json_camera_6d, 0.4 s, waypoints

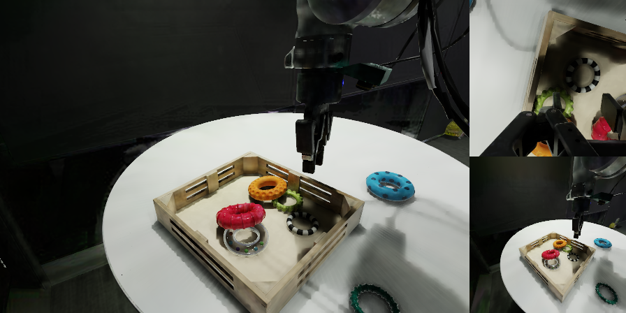R 148 13 492, 3 95 32, -56 28 -78, 47. Camera 376, -4 -87 -49
{"arm": {"position": [0.148, 0.013, 0.492], "rotation": [0.831, 0.155, -0.534, -0.555, 0.281, -0.783], "gripper": 0.047}}

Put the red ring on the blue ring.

{"arm": {"position": [0.000, 0.045, 0.463], "rotation": [0.898, 0.002, -0.439, -0.431, 0.203, -0.879], "gripper": 0.047}}
